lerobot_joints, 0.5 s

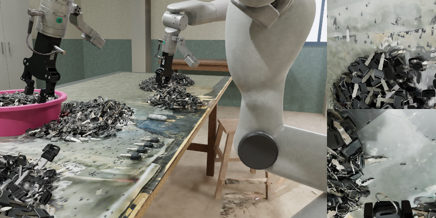R joints 107 66 -115 -115 -15 -21 72, 393 -278 110, 21 -7 -98, 32 95 0, 28. L joints -127 71 129 -104 -9 18 -62, 461 354 178, 38 -1 -93, -91 19 -37, 36. Camera -18 879 294, 32 -92 -23, -94 -33 1
{"right_j1.pos": 107.0, "right_j2.pos": 66.3, "right_j3.pos": -115.1, "right_j4.pos": -114.7, "right_j5.pos": -15.3, "right_j6.pos": -20.8, "right_j7.pos": 72.0, "right_grip.pos": 39, "left_j1.pos": -126.8, "left_j2.pos": 70.5, "left_j3.pos": 129.2, "left_j4.pos": -103.5, "left_j5.pos": -9.2, "left_j6.pos": 17.6, "left_j7.pos": -62.4, "left_grip.pos": 51}

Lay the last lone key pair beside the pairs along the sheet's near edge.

{"right_j1.pos": 107.0, "right_j2.pos": 56.0, "right_j3.pos": -116.7, "right_j4.pos": -120.3, "right_j5.pos": -14.5, "right_j6.pos": -10.4, "right_j7.pos": 70.7, "right_grip.pos": 23, "left_j1.pos": -126.8, "left_j2.pos": 70.5, "left_j3.pos": 129.2, "left_j4.pos": -103.5, "left_j5.pos": -9.2, "left_j6.pos": 17.6, "left_j7.pos": -62.4, "left_grip.pos": 51}
